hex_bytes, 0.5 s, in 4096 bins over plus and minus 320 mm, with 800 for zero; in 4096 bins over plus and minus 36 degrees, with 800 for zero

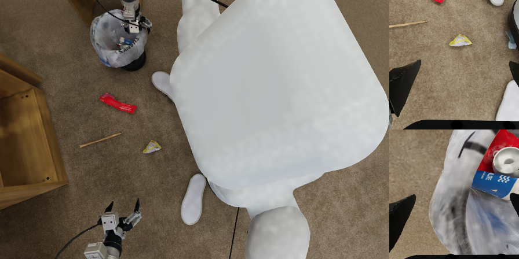R -287 945 679, -10 99 0, -99 -10 -4, 98. L -254 789 -121, -3 77 64, 99 -4 9, 95. Camera 1180, 0 98 18, 100 0 0

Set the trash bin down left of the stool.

7FC7F26998098007FD002800800800800800800000
